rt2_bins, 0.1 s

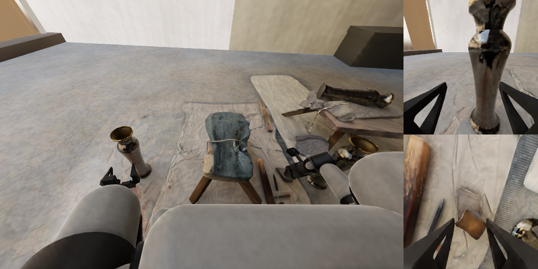R 445 -419 53, 30 7 -95, 27 -96 2, 55. L 402 414 169, 96 22 18, 23 -97 0, 90. Base. Camera 64 60 731, 70 0 -71, 0 -100 1

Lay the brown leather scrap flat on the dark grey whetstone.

0 131 130 124 128 129 126 107 128 128 128 128 128 128 1 128 128 128
